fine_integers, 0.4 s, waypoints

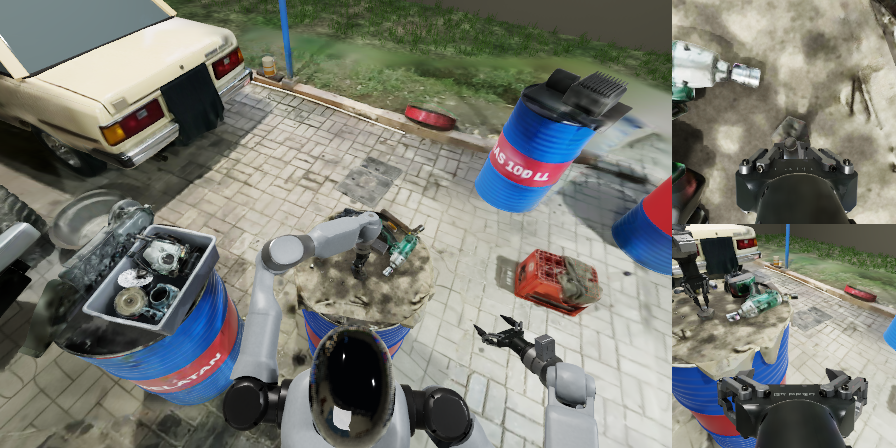R 302 -479 158, 77 27 -57, 35 -94 3, 102. L 544 -60 32, 0 0 -100, -87 50 0, 20. Camera -107 26 1173, 62 2 -79, 4 -100 1
30222,-47915,15779,-26237,-4878,-13730,10180,54409,-6022,3161,15677,-27210,57,2047

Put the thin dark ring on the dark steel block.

30223,-47915,15779,-26237,-4878,-13730,10180,54394,-5918,2980,15691,-27215,17,3547
